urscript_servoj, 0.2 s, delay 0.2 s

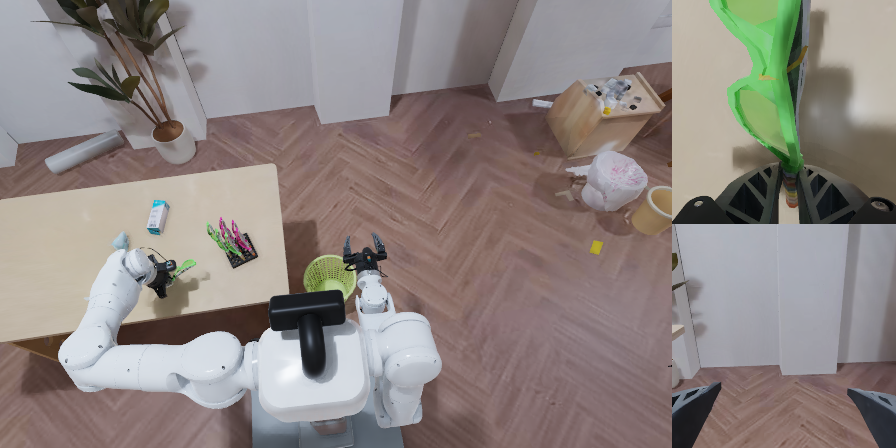R joints -109 -91 88 -101 0 0 0, 478 -179 75, 99 3 -13, 2 -100 -4, 85. L joints 26 -9 -1 -78 -16 8 -51, 398 489 54, 23 -9 -97, -93 -32 -19, 10. Camera -193 -44 1326, 51 -3 -86, -10 -99 -2
servoj([-1.9106, -1.5919, 1.5335, -1.7571, -0.0003, -0.0072, -0.0046]) # right
rq_move(0) # right
servoj([0.4515, -0.1632, -0.0097, -1.3675, -0.2753, 0.1467, -0.8885]) # left
rq_move(226) # left

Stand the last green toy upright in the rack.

servoj([0.5465, -0.1257, -0.0214, -1.3598, -0.6448, -0.0991, -0.6912]) # left
rq_move(255) # left
